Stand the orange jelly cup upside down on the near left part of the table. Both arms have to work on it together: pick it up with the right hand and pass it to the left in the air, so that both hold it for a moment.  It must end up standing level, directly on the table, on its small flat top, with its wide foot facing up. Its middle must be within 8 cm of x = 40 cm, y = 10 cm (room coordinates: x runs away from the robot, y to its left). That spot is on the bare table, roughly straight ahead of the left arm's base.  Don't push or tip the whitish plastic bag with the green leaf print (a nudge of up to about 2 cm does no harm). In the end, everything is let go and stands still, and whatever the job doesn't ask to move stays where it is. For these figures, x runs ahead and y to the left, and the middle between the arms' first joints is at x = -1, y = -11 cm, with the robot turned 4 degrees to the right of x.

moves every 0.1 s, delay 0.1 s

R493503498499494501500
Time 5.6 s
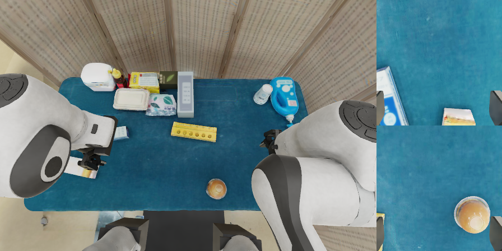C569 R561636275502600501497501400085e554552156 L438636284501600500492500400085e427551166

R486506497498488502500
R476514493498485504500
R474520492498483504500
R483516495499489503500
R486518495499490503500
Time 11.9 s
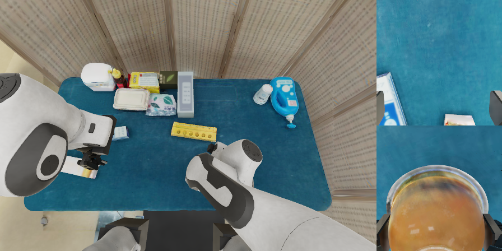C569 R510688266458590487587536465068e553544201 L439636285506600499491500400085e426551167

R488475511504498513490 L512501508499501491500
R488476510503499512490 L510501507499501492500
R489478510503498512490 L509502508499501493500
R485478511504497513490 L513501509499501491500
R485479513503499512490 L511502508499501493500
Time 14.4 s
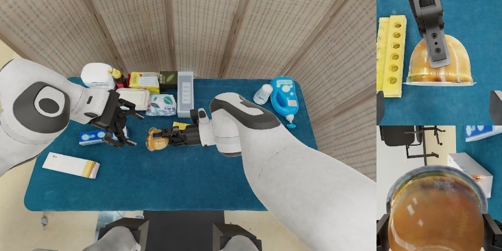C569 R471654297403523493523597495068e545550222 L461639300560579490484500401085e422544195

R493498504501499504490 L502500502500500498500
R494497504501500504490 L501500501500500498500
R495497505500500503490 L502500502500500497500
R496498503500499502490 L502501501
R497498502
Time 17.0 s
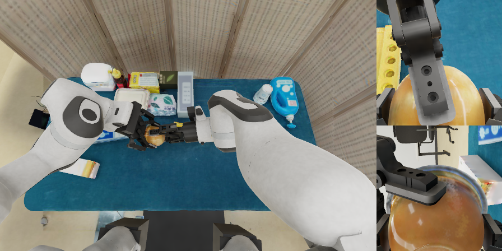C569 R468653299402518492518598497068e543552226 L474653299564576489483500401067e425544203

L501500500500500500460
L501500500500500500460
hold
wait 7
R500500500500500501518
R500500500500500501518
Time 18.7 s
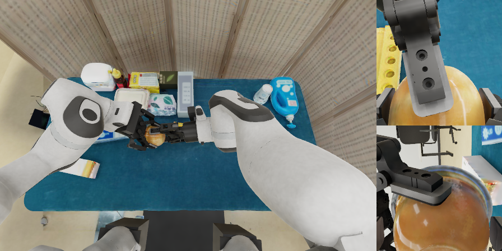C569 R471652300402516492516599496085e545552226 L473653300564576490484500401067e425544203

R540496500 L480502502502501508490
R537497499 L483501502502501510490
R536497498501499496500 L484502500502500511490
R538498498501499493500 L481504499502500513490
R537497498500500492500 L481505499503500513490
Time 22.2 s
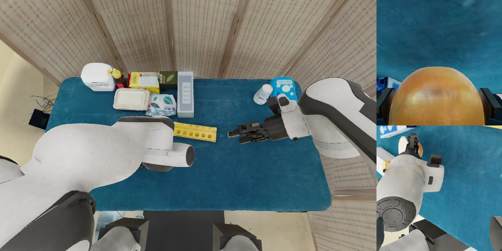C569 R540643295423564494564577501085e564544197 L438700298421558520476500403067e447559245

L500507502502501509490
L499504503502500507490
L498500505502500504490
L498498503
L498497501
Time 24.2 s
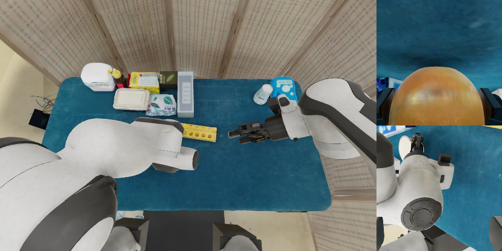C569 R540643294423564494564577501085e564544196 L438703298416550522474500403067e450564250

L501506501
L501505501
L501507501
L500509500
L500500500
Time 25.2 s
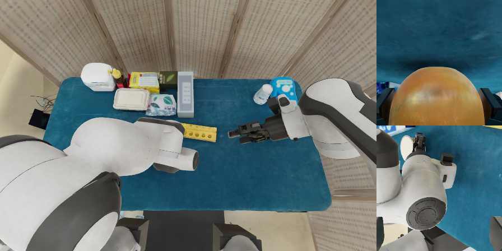C569 R540643294423564494564577501085e564544196 L438704299416549523474501403066e451565251

L501501499500500500519
L502500499500500500513
L508497498
L513493497
L523487494
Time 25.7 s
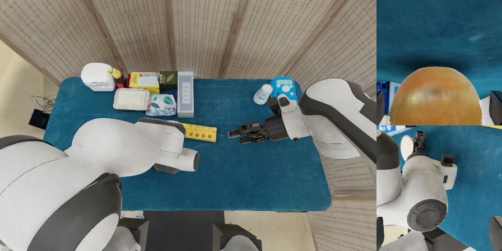C569 R540643294423564494564577501085e564544196 L440703298416549523474501403085e452564250

L528482492
L527477491
L523473493
L515468495
L510465496
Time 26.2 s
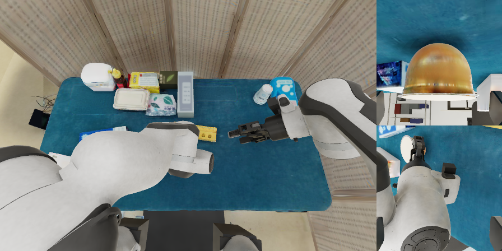C569 R540643294423564494564577501085e564544196 L452690295416548524474501403085e454559243

L504479497
L501494497
L499506498
L499504499
hold
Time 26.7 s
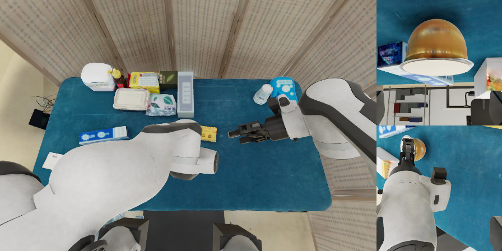C569 R540643294423564494564577501085e564544196 L453685294416548523474501403085e452556237

hold
hold
hold
hold
hold
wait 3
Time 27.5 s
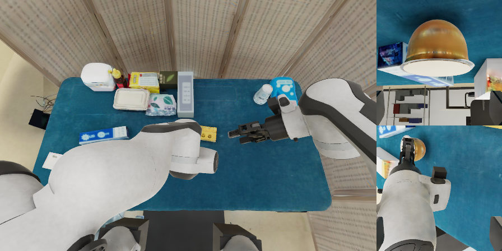C569 R540643294423564494564577501085e564544196 L453685294416549523474501403085e452556237

hold
hold
hold
hold
hold
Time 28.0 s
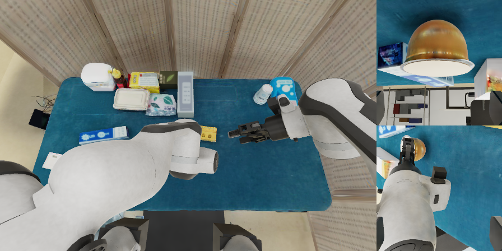C569 R540643294423564494564577501085e564544196 L453685294416549523474501403085e452556237

done
